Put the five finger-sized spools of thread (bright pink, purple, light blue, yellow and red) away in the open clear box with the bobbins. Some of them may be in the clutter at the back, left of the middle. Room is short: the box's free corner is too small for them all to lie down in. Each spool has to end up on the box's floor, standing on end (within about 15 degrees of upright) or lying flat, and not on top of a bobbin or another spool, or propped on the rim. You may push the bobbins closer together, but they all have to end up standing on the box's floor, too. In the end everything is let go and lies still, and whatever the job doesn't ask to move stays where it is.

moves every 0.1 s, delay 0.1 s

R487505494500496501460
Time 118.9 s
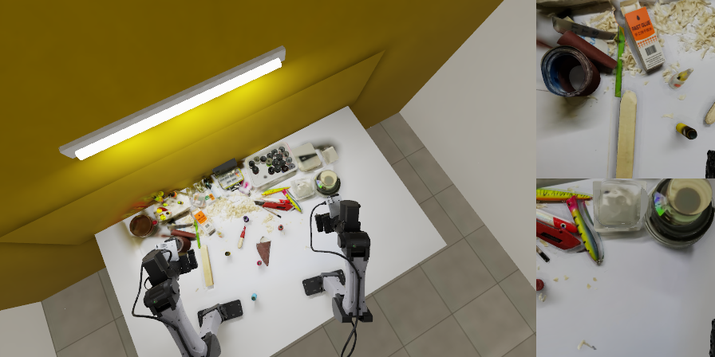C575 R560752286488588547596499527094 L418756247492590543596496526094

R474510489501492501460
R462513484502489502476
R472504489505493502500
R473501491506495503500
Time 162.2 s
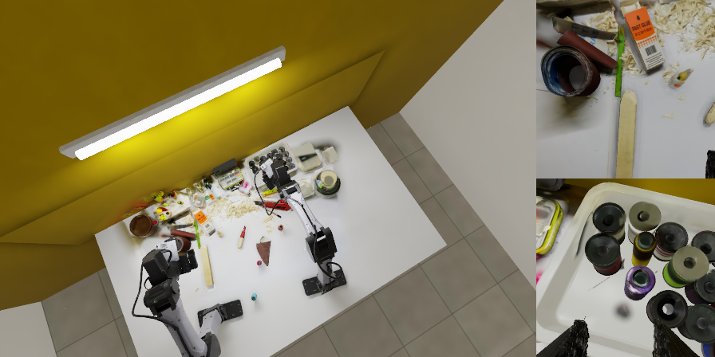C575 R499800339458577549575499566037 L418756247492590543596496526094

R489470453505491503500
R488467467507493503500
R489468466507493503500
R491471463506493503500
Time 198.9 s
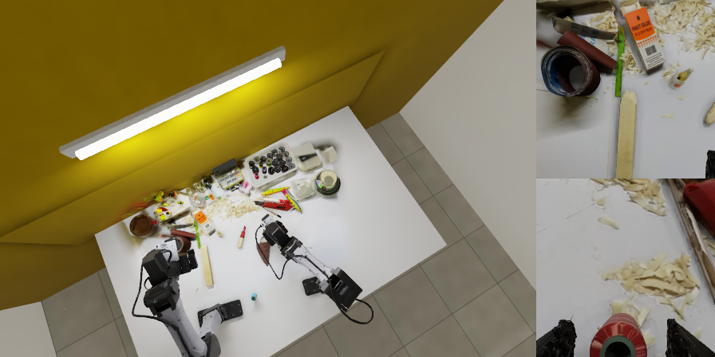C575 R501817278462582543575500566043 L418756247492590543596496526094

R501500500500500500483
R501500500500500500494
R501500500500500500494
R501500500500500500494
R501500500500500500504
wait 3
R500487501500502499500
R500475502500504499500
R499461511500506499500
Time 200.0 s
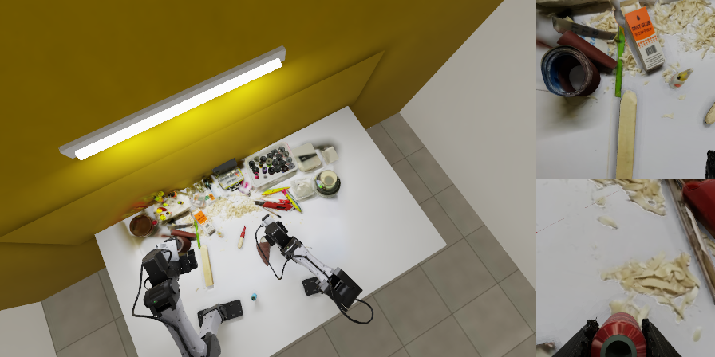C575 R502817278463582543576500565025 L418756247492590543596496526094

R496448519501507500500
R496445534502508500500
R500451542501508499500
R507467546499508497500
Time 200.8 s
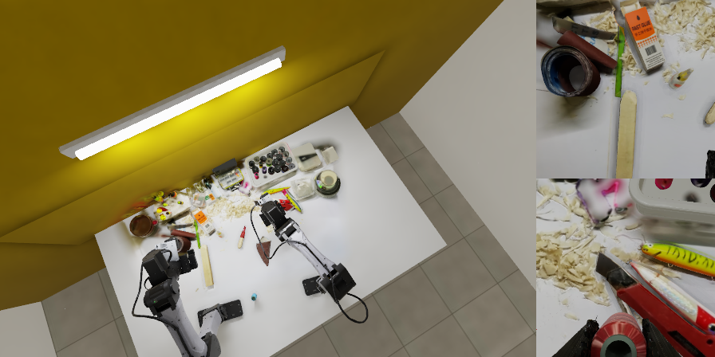C575 R499795301469580551585499553025 L418756247492590543596496526094

R503486542499502497500
R502490528498501498500
R503492527498501498500
R503492530497501497500
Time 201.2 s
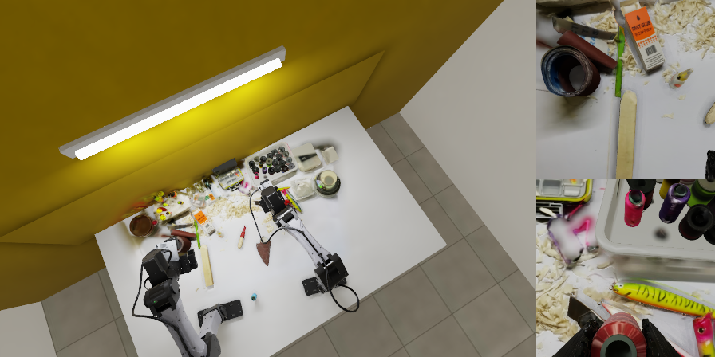C575 R499792313472580553587498549025 L418756247492590543596496526094

R502489540498502498500
R502492529
R504494527497501498500
R503494529497500497500
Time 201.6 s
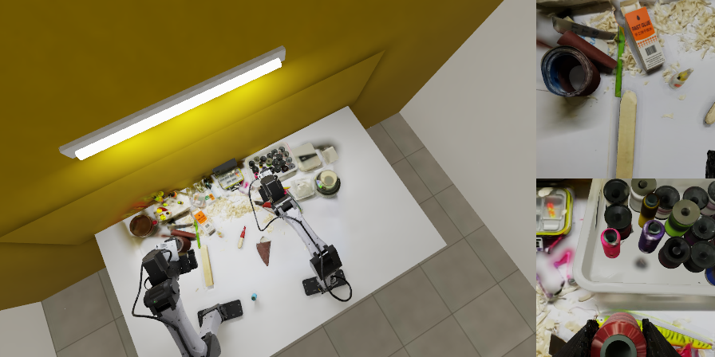C575 R499789325475580555589497546025 L418756247492590543596496526094

R502491538498501498500
R504498538497502498500
R506504531496501498500
R505508522495500498500
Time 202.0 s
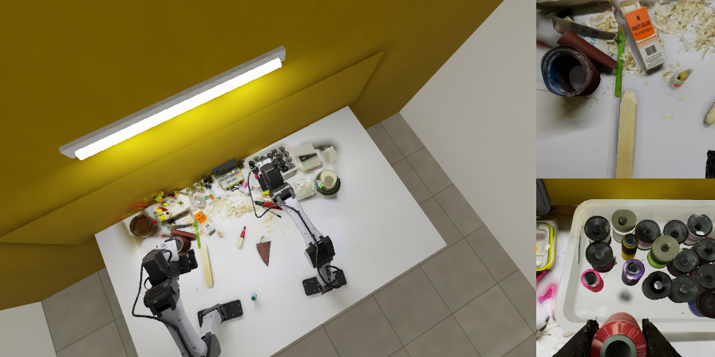C575 R499786338476579557590497542025 L418756247492590543596496526094

R505514512495499498500
R503516506495498499500
R502516503496497500500
R501516503497497500500
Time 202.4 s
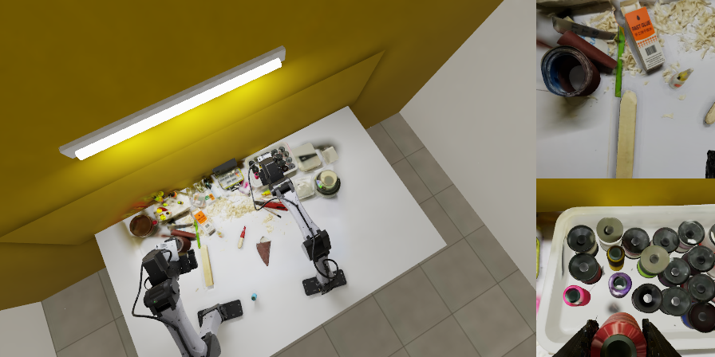C575 R500788342479580556591496541025 L418756247492590543596496526094

R501517503497497500500
R500519503497497500500
R499518504498497501500
R499518504498497501500
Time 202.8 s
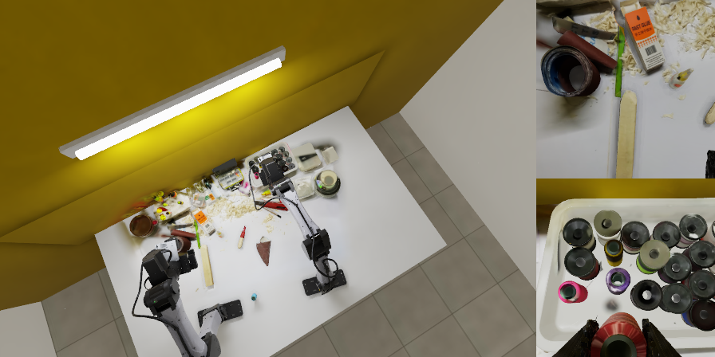C575 R500791342479581554591496542025 L418756247492590543596496526094

R499517504498497502500
R499512505499497502500
R499509505499497502500
R499507504
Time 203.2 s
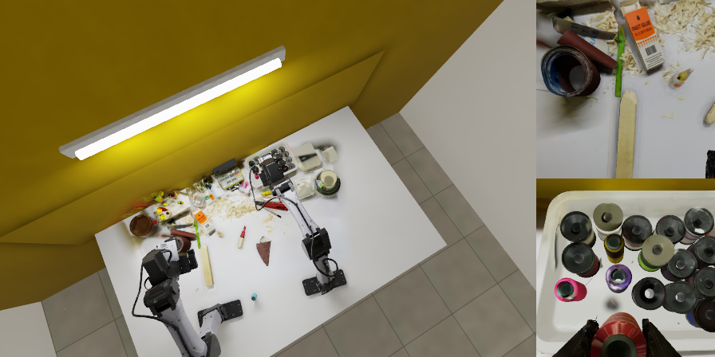C575 R500794342478582553591497542025 L418756247492590543596496526094

R499507504
R499507503
R499507503
R499508503
R499508503
R499508503
R499508503
R499508503
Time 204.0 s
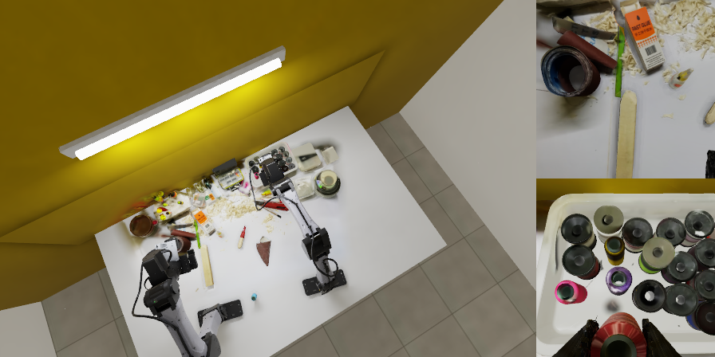C575 R500794343478581554590497542025 L418756247492590543596496526094

R500507503
R500505502
R499501501
hold
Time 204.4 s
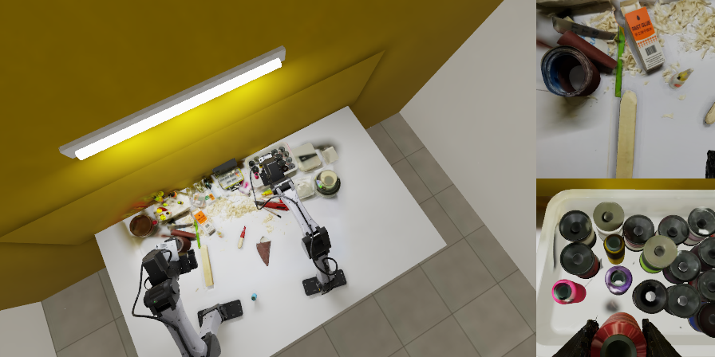C575 R500795343477582552590498543025 L418756247492590543596496526094

hold
hold
hold
hold
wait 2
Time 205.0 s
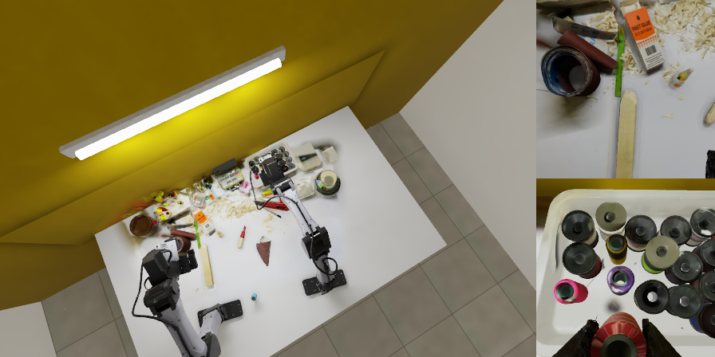C575 R500795343476582552590498544025 L418756247492590543596496526094

hold
hold
hold
R500498501
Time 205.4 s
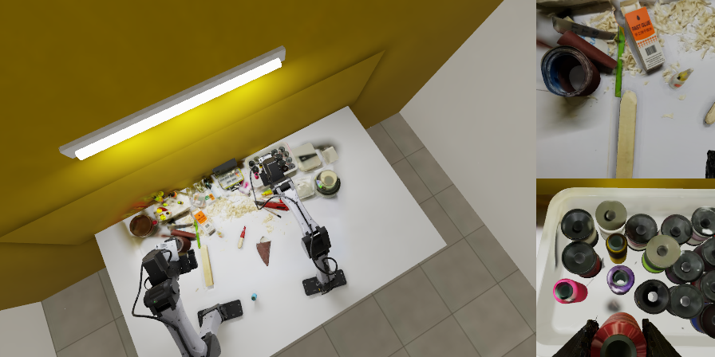C575 R500796343476582552590498544025 L418756247492590543596496526094

R500498501
R500505501
R500512502
R500519501499499501500
R500525500
R500526500498498500500
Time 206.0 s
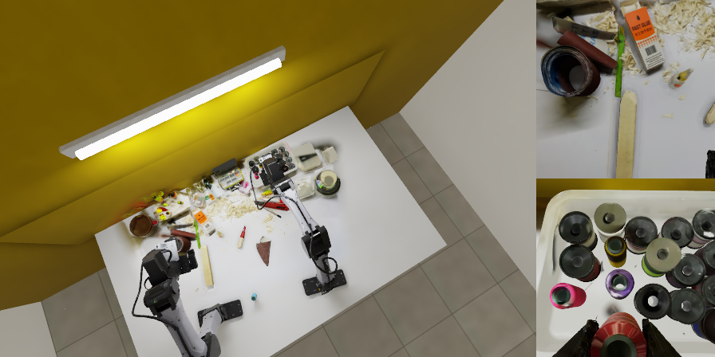C575 R500798344475582552590499544025 L418756247492590543596496526094

R500525500
R499524499
R499523499499499501500
R500522499
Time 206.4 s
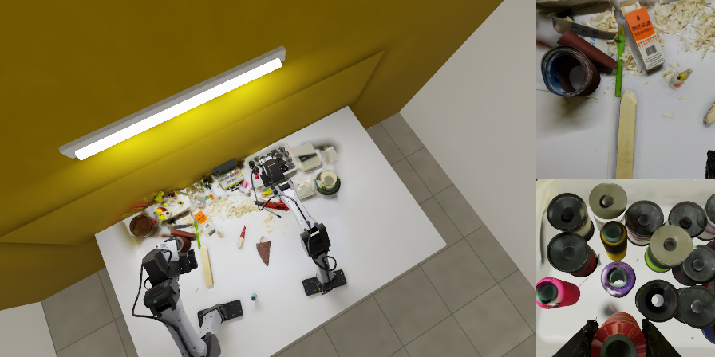C575 R500805344475582551589499545025 L418756247492590543596496526094

R500521499
R501517499
R500514499
R500513498
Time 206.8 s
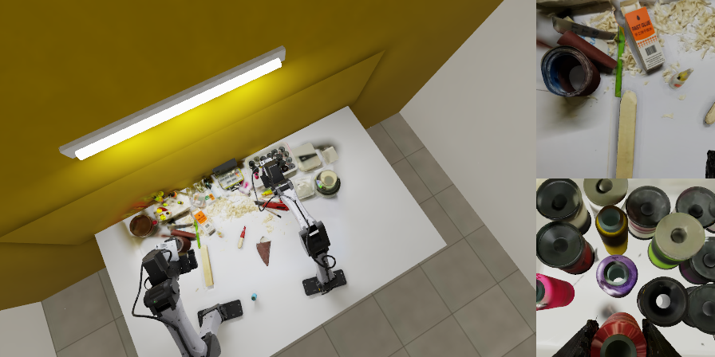C575 R500810344474582551589500546025 L418756247492590543596496526094

R500514498
R501515497
R501515497
R501514496
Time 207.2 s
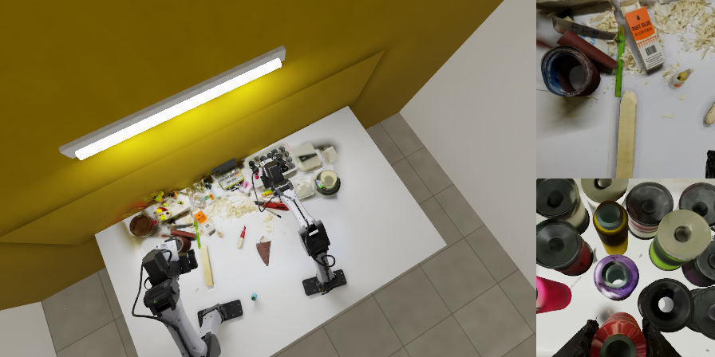C575 R500813344473582551589500546025 L418756247492590543596496526094

R501511497
R501508497
R501507497
R501506496
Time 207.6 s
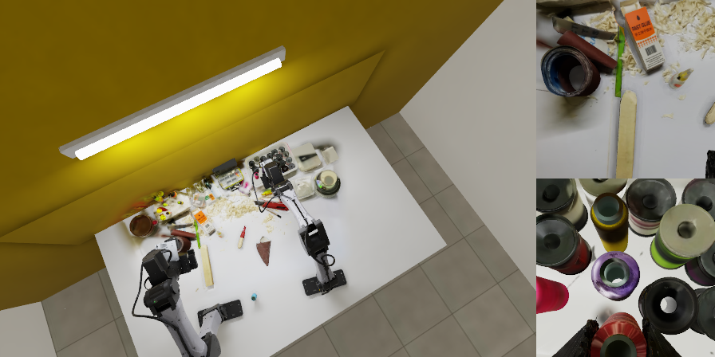C575 R500814344473582551589500546025 L418756247492590543596496526094

R501506496
R502507496
R502507496
R501507496
R501507495
R501507495
R502507495
R502507495
R502507495
R501506496
R501506496
R501505496
R501505496
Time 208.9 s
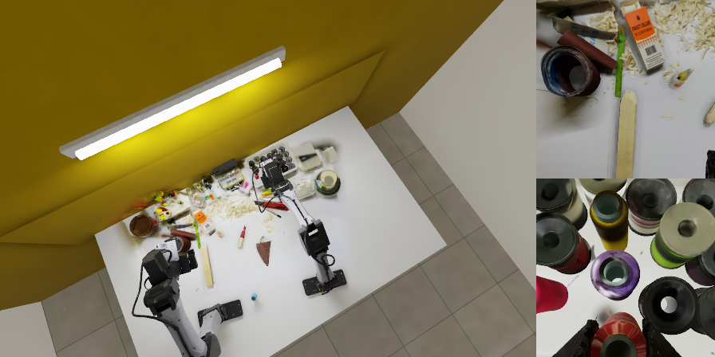C575 R500815344473582551589500546025 L418756247492590543596496526094

R501505496
R501504497
R501503497
R501503497
R501503497
R501503497
R501503497
R500502498
R500501499
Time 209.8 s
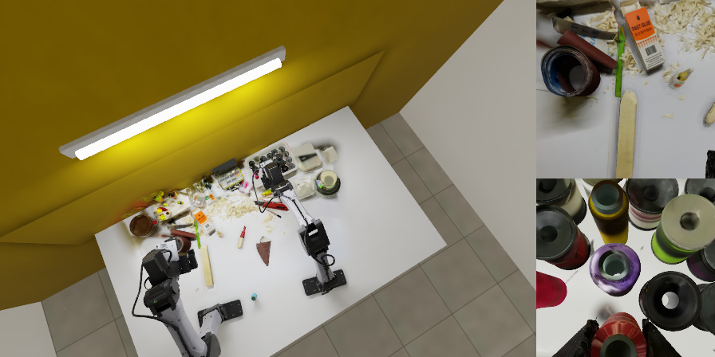C575 R500815344474582550589500546025 L418756247492590543596496526094

hold
hold
R500500499500500500514
R500500499500500500511
R500500499500500500507
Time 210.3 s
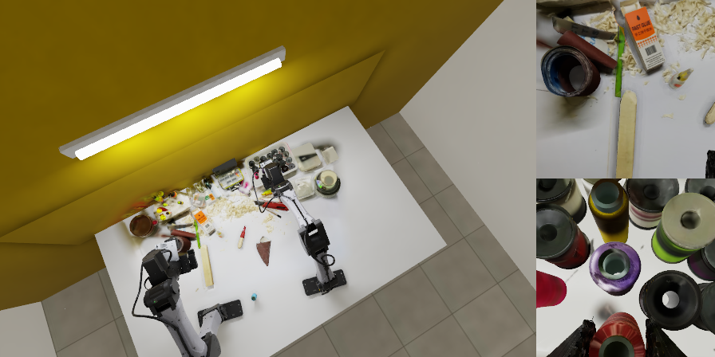C575 R500816344474582550589500546033 L418756247492590543596496526094

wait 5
R499484501503500501500
R499470502505500502500
R498453501508499504500
R498437500511499506500
R497428488512496506500
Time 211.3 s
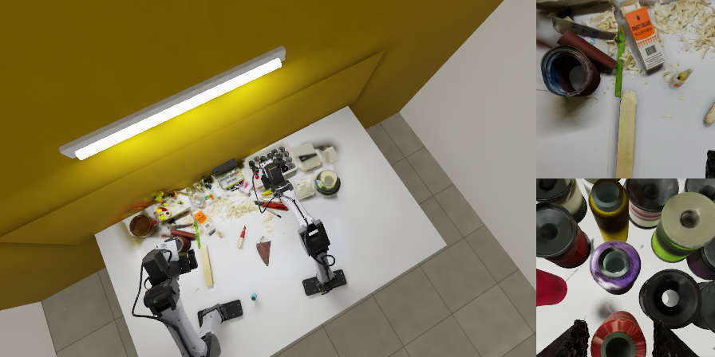C575 R501814343473582551589500546036 L418756247492590543596496526094

R497429477512494506500
R495447465509491504500
R493464458506489503500
R490476455504487501500
